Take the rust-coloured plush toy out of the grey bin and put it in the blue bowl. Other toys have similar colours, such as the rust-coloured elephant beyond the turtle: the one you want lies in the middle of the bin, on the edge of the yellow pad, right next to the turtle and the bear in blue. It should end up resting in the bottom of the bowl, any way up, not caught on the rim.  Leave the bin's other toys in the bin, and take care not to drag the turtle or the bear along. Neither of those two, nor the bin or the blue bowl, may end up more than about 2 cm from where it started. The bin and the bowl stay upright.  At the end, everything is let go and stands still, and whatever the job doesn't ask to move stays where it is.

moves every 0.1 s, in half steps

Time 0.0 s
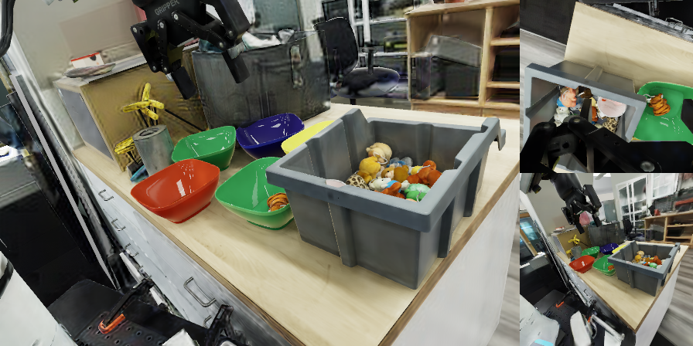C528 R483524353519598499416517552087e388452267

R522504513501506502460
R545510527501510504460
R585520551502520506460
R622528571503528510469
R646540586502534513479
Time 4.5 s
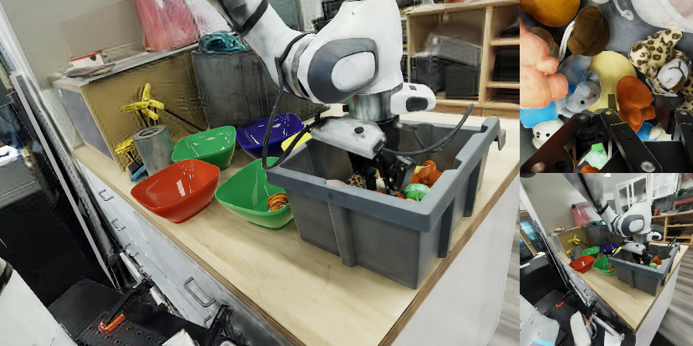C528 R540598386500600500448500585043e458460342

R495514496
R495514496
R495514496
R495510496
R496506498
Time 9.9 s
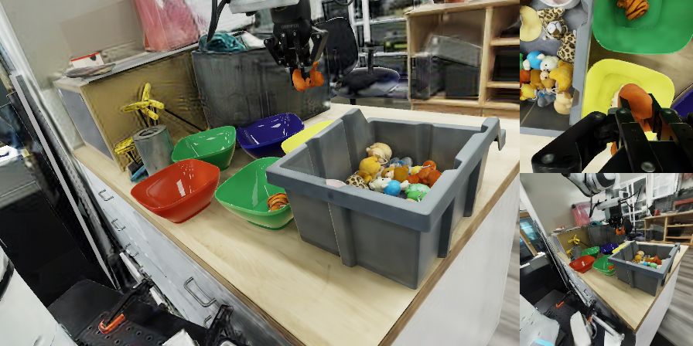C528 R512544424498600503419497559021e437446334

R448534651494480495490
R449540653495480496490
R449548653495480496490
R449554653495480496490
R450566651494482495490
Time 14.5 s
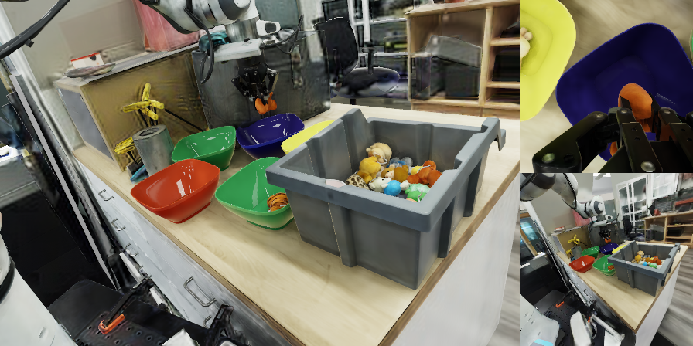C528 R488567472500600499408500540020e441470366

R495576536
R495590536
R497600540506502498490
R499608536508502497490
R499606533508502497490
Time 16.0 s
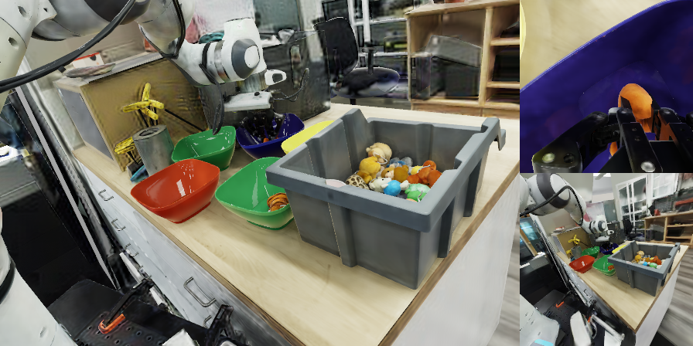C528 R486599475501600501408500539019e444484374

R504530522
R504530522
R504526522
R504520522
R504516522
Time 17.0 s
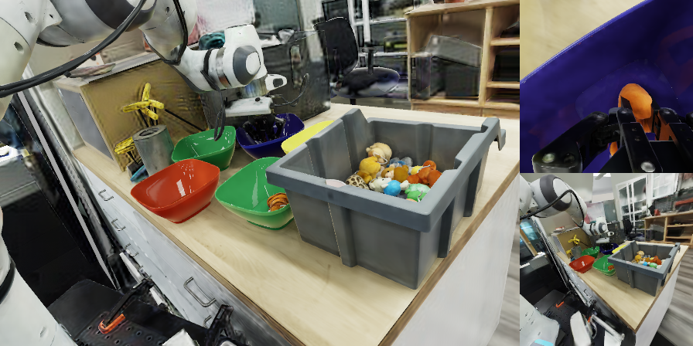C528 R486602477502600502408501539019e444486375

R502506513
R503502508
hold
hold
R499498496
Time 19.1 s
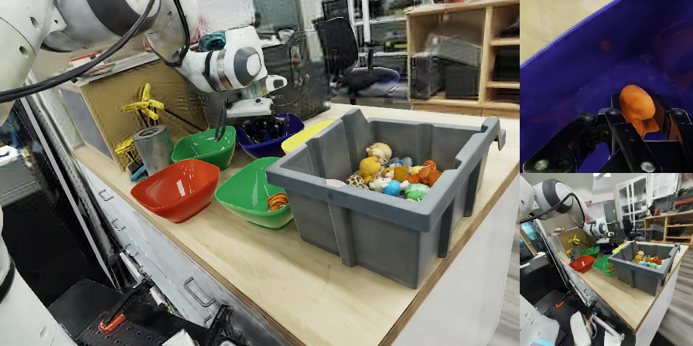C528 R486603478502600503408501540041e444488375

R499476498500500500517
R499458498498500501508
R496420495498500501534
R497388492497500502534
R492368486497500502532
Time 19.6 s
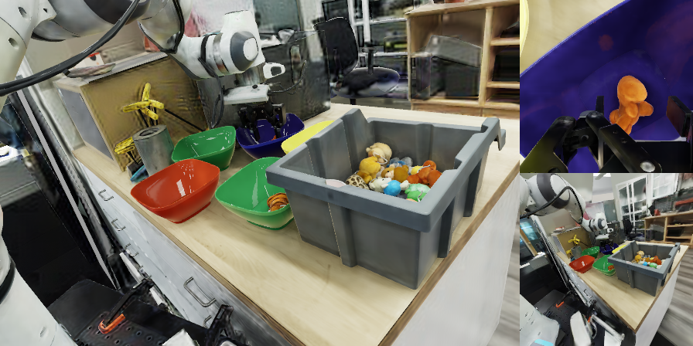C528 R487594478502600502408501540064e443484374

R488360477497500502523
R485380469497500502514
R481402464497500502505
R481438467
R484462472
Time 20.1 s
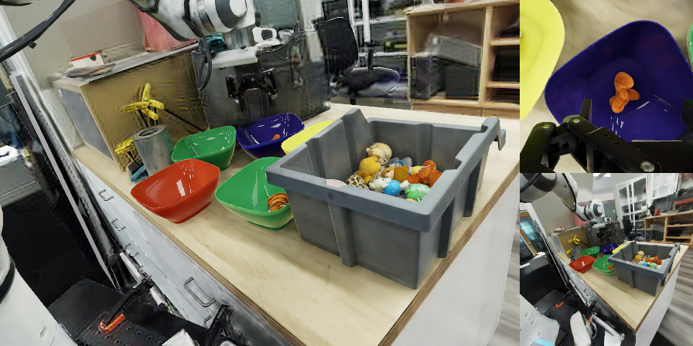C528 R485570473501600499408501540087e440471367

R487486482
R491498492
R493504498
R495504504
R498502507
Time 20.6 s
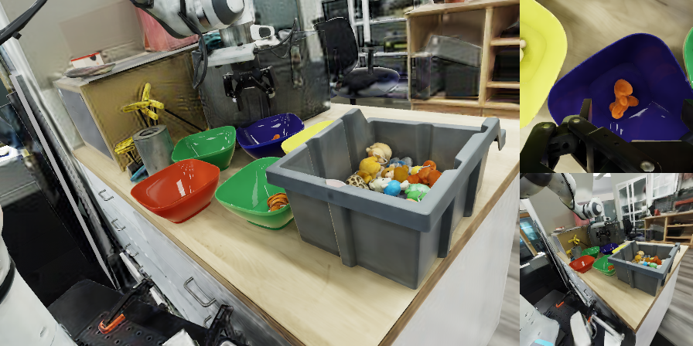C528 R484569470500600498408501540087e440468365

R499502508
R499500508
R499500508
R499500508
R499500508
R500500507
R502500506
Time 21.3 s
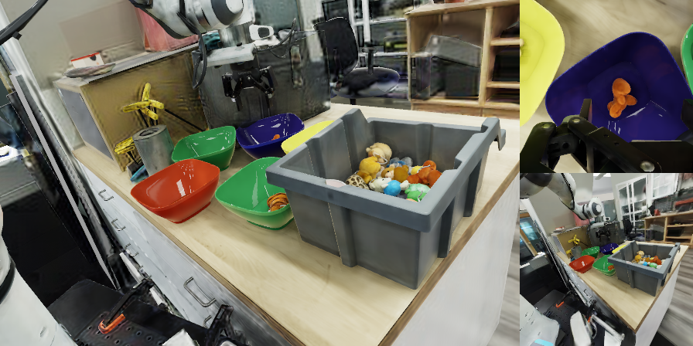C528 R483569471500600499408501540087e440468365

R502502503
hold
hold
hold
hold
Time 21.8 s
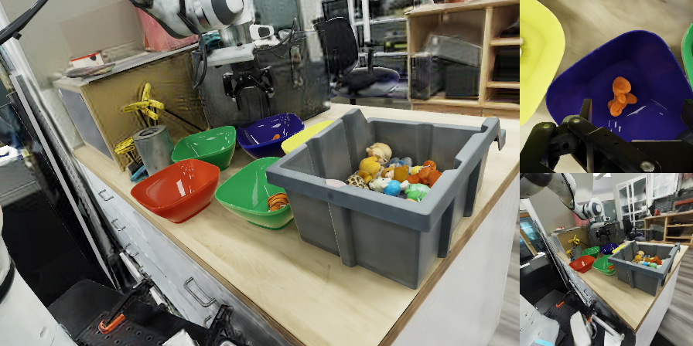C528 R484569471500600499408501540087e440468365

hold
hold
hold
hold
hold
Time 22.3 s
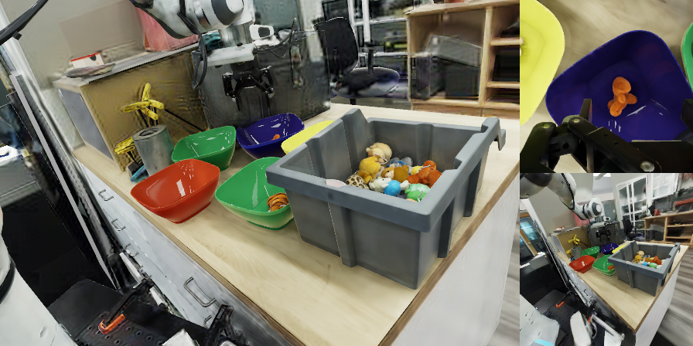C528 R483569471500600499408500540087e440468365

hold
hold
hold
hold
hold
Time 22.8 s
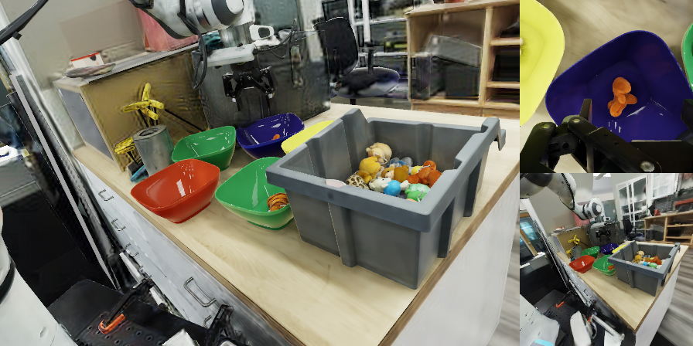C528 R483569471500600499408500540087e440468365

done
